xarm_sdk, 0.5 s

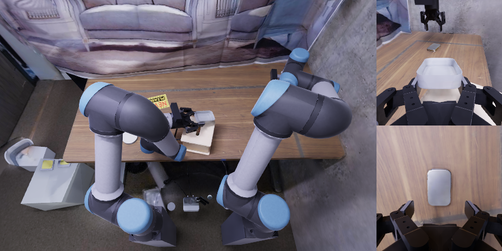R 600 -441 115, 0 0 -100, 98 -17 0, 80. L 444 -6 163, 26 -91 -34, -96 -27 -1, 55. Camera -124 39 1057, 51 1 -86, -2 -100 -3
right.set_servo_cartesian([599.5, -441.4, 115.3, -180.0, 0.1, 80.0])
right.set_gripper_position(801)
left.set_servo_cartesian([444.1, -6.3, 162.7, -177.9, -70.2, -76.5])
left.set_gripper_position(553)

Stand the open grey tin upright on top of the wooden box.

right.set_servo_cartesian([599.5, -441.5, 115.4, -179.9, 0.1, 80.0])
right.set_gripper_position(803)
left.set_servo_cartesian([402.3, 19.2, 160.4, -180.9, -75.1, -69.1])
left.set_gripper_position(154)
